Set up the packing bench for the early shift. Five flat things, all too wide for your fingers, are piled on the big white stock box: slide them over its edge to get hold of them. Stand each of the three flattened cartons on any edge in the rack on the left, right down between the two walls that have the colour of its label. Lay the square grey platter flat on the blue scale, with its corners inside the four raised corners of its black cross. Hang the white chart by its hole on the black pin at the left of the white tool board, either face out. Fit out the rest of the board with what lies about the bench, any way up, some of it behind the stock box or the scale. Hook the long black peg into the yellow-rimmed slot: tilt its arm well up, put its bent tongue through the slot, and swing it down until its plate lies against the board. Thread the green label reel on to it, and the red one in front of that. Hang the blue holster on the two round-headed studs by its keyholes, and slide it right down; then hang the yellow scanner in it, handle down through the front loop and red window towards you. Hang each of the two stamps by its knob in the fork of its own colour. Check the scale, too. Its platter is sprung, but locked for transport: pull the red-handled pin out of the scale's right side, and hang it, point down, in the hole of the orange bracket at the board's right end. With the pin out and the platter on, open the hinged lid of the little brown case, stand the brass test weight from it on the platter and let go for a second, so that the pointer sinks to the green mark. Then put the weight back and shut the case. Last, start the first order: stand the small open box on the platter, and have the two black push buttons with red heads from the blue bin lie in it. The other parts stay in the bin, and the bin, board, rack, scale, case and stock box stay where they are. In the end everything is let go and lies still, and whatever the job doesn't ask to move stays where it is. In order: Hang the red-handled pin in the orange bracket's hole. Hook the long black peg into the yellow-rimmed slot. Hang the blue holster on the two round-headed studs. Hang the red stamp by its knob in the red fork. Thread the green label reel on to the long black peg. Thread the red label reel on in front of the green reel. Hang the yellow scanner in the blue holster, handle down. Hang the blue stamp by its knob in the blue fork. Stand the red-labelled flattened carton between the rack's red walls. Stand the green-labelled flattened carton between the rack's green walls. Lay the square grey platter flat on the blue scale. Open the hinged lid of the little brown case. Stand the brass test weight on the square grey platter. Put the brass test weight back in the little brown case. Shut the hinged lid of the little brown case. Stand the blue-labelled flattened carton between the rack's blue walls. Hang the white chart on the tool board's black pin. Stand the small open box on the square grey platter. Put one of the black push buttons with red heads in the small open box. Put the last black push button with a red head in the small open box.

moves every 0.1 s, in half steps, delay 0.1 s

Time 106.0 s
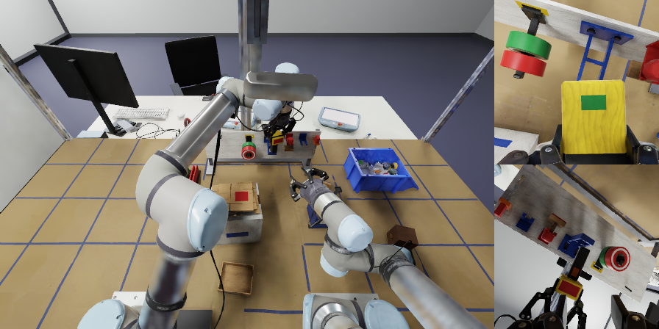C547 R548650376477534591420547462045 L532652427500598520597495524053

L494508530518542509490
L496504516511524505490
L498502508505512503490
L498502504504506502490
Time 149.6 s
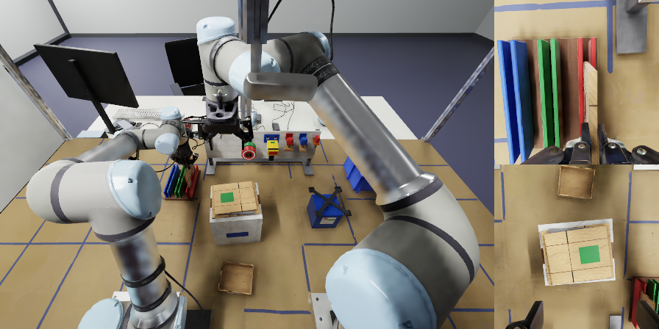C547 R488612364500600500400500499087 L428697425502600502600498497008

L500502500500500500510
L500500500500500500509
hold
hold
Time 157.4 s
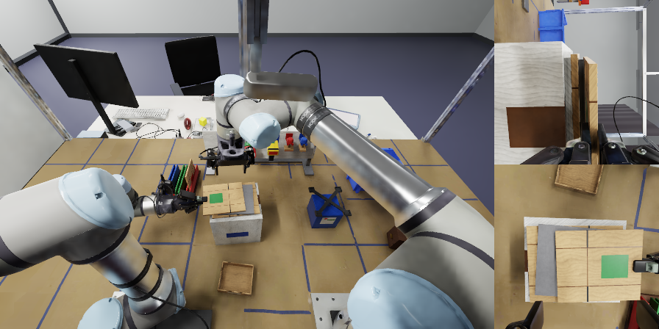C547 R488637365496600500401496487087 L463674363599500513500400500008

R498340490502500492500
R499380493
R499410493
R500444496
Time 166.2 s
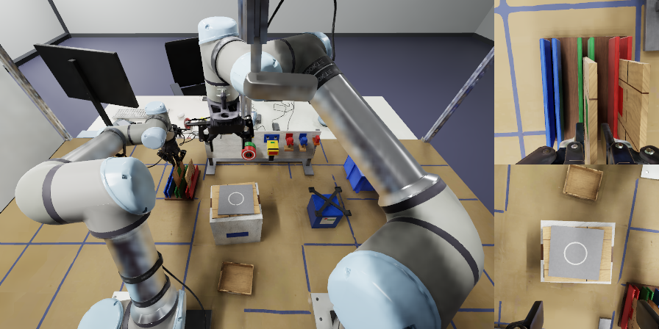C547 R488612364500600501401500487087 L414692425502600500600499497018

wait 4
R511520501498500513460 L499476497
R520540501495498527460 L499454497
R541580503490498555460 L503424495
R559614503487496579490 L505400494
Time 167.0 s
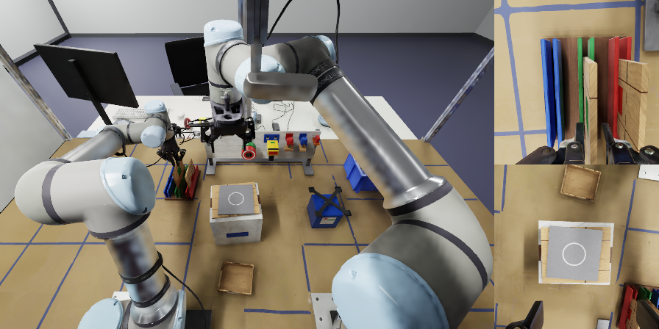C547 R489614364495600499401495487081 L414690425502600500600498497018

R575648502484496602460 L528404472501500498540
R588670504483496617460 L552416450501498498540
R595680503482496628473 L592436416502498496540
R599684503482498632473 L623454390501496494540
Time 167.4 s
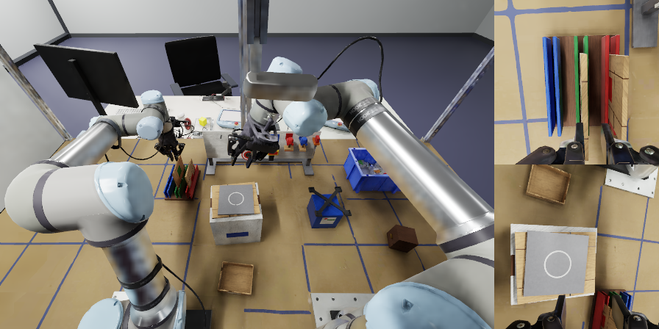C547 R497631364459591491410458487042 L417679422502600500600498497022

R603684505482500637483 L646468366501496494540
R599676508482502632500 L660474352499496493540
R580634509487504605500 L624482383500496496532
R577628512488506599500 L628484381500496496529
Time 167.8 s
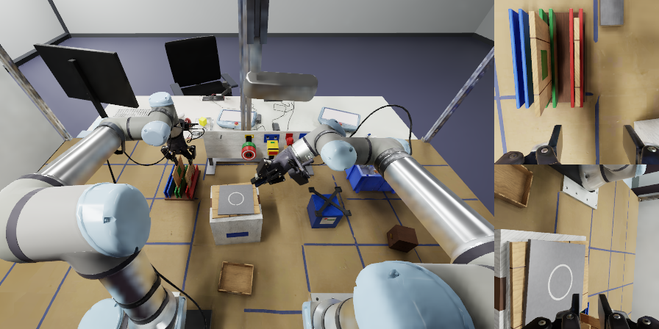C547 R508653364419556481445417491020 L433675408504600501600496499059

R559594512492506574500 L590490415500498496526
R562600511489504575500 L605488403500498496516
R547574508491504558500 L579492428
R542566506492502552500 L600488409500498496500
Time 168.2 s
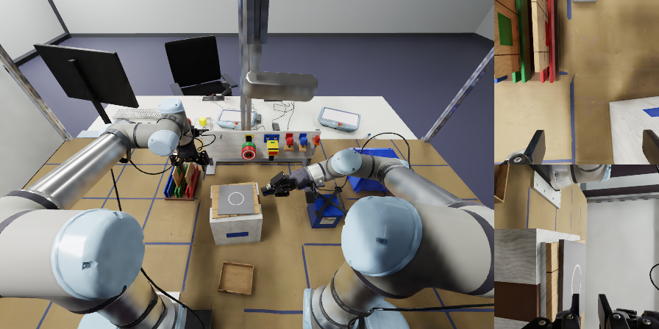C547 R516667365405523480477403497020 L446673396506600500600494500087

R537554507494502544500 L617486393500496496500
R527538505495502531500 L637484375500496496500
R518526505496502521500 L652482359501496494500
R510514503499502511500 L644484367499496493500
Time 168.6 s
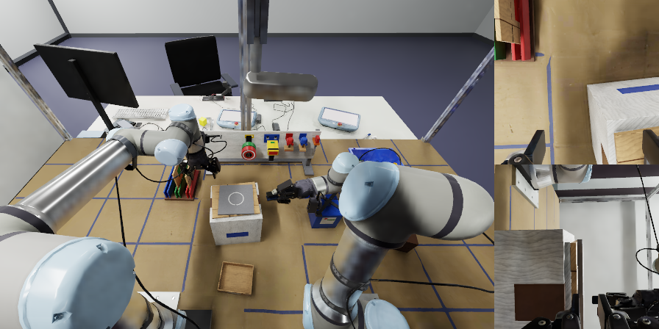C547 R521674365402504480496400500020 L459671384508600500600492501087

R505506503 L633484375500496496500
R504502502 L603488402
L581492424499498497500
L551494452
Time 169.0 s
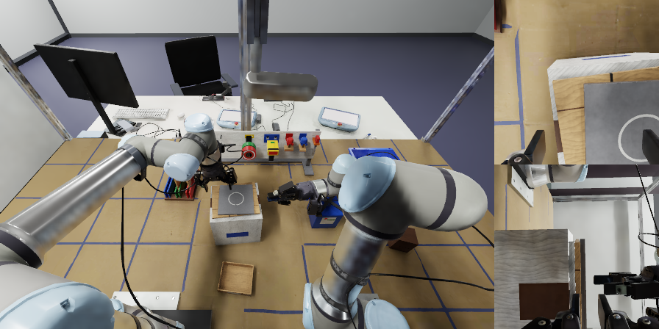C547 R521675365402500481499400500020 L475670369510600500599490503087

L531496471
L517498484
L509500491
L504500493
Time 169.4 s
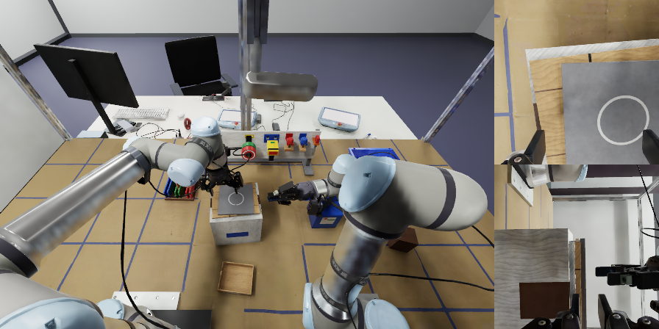C547 R522675365402500481500400500020 L480669365510599500599490503087

L502500496
hold
hold
hold
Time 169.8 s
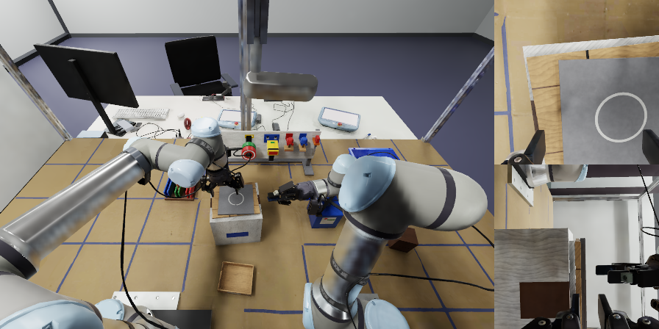C547 R522675366402500481499400500020 L481669364510599500599490503087

hold
L502516501
L504532502
L506546501
L510556503
L510550503
L510540503
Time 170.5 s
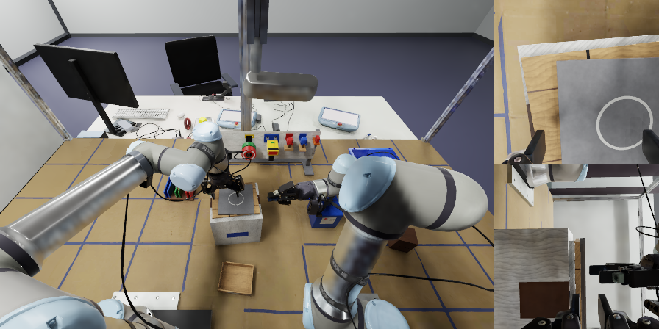C547 R522675366402501481499400500020 L481673364510599500599490503087

L515526501
L521516502
L532508503
L541504503
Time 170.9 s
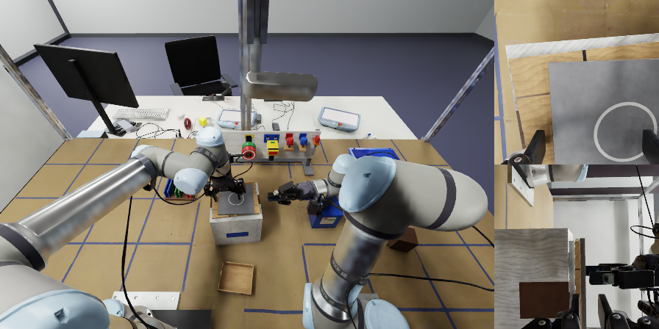C547 R522675366402501481499400500020 L483677364510599500599490503087

L546500506
L551500506
L554500505
L554500505
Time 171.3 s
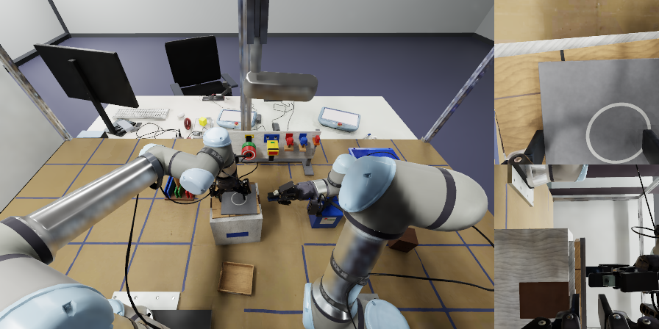C547 R522675366402501481499400500020 L488678364510599500599490503087

L555500506
L555500506
L543500504
L529500504
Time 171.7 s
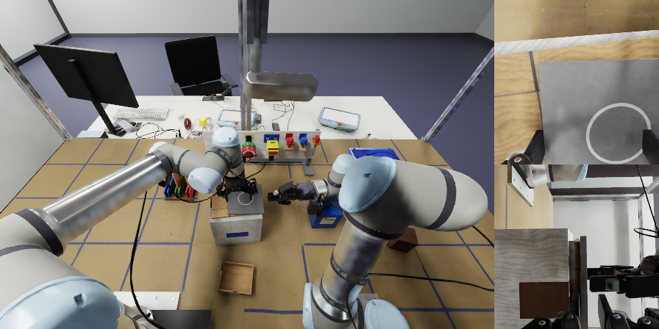C547 R522675366402501481499400500020 L494678365510599500599490503087

L519498503
L510498503
L505498503
hold
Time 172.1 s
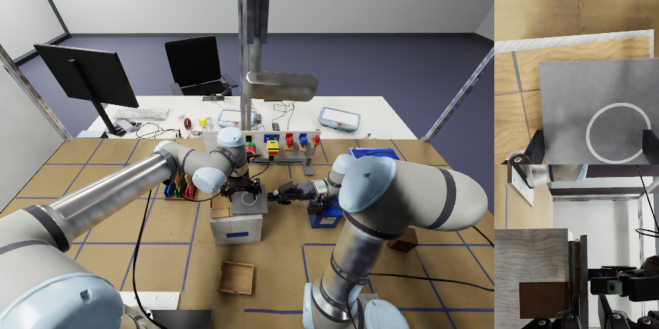C547 R522675366402501481499400500020 L497678365510599500599490503087

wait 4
R496502500
R494502499
R484502496
R475502496
R470502494
